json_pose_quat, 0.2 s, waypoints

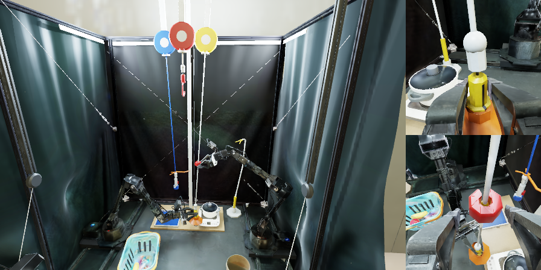R 122 -79 500, 8 92 -38, 99 -12 -7, 59. L 103 -57 159, 33 -94 3, -94 -33 -1, 20. Camera -999 -168 1026, 96 6 -28, 6 -100 1
{"right": {"position": [0.122, -0.079, 0.500], "rotation": [0.392, -0.634, -0.536, -0.396], "gripper": 0.059}, "left": {"position": [0.103, -0.057, 0.159], "rotation": [0.412, 0.566, -0.405, 0.588], "gripper": 0.020}}

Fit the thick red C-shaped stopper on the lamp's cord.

{"right": {"position": [0.122, -0.092, 0.506], "rotation": [0.393, -0.634, -0.532, -0.401]}, "left": {"position": [0.105, -0.056, 0.158], "gripper": 0.000}}
